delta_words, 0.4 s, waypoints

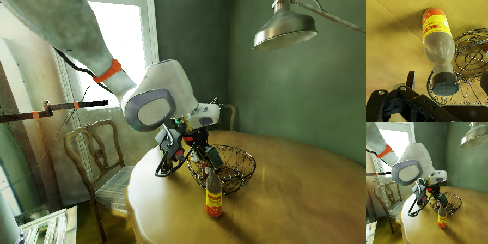R 74 274 433, 36 92 18, -41 -2 91, 87. Camera 469, -1 27 96, 100 5 0

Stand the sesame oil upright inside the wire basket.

R right 13 down 1 away 5 tipright 2 close 39
